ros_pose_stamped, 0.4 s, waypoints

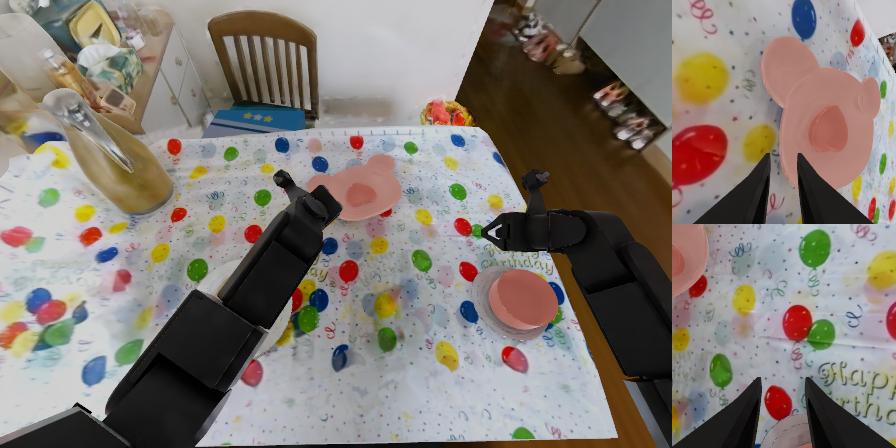R 507 -290 87, 44 31 -84, 14 -95 -28, 34. L 583 46 54, 62 -24 -74, 41 -71 57, 21. Base. Camera 219 23 607, 51 0 -86, 1 -100 0
right_pose: {position: {x: 0.5068, y: -0.2901, z: 0.0866}, orientation: {x: -0.959, y: -0.034, z: -0.235, w: 0.152}}
right_gripper: {position: 0.0336}
left_pose: {position: {x: 0.5827, y: 0.0462, z: 0.0543}, orientation: {x: 0.883, y: 0.305, z: 0.274, w: 0.229}}
left_gripper: {position: 0.0209}
base: {forward: 0.0000, left: 0.0000, turn_left: 0.000}

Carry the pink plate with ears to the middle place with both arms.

right_pose: {position: {x: 0.6104, y: -0.1980, z: 0.0794}, orientation: {x: -0.940, y: 0.010, z: -0.205, w: 0.273}}
right_gripper: {position: 0.0236}
left_pose: {position: {x: 0.5853, y: 0.0464, z: 0.0553}, orientation: {x: 0.883, y: 0.305, z: 0.274, w: 0.229}}
left_gripper: {position: 0.0217}
